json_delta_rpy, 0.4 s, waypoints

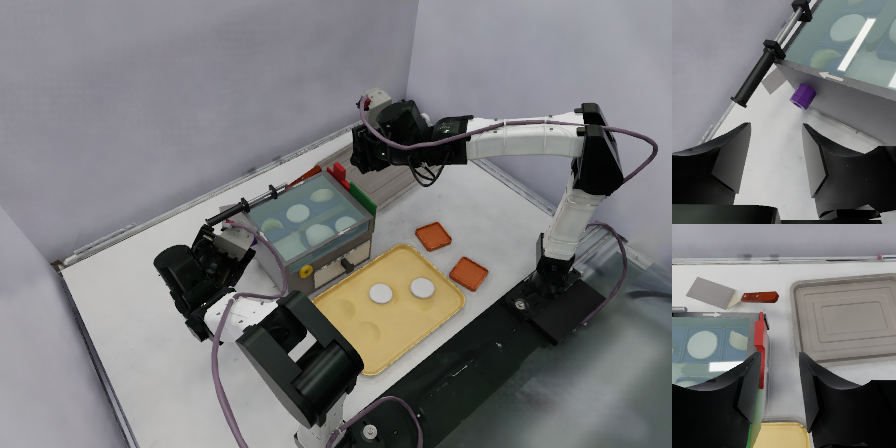R 420 -94 248, 90 -1 -43, -1 -100 -1, 40. L 426 260 184, 67 -71 -21, -70 -53 -47, 56. Camera -154 415 903, 52 -39 -76, -61 -80 0

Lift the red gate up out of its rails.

{"right": {"position": {"x": 11.9, "y": 32.3, "z": -10.0}, "rotation": {"roll": 0.5, "pitch": 0.0, "yaw": -0.9}}, "left": {"position": {"x": 25.3, "y": -33.4, "z": 28.1}, "rotation": {"roll": 11.0, "pitch": -3.3, "yaw": -17.8}, "grip": 0.62}}
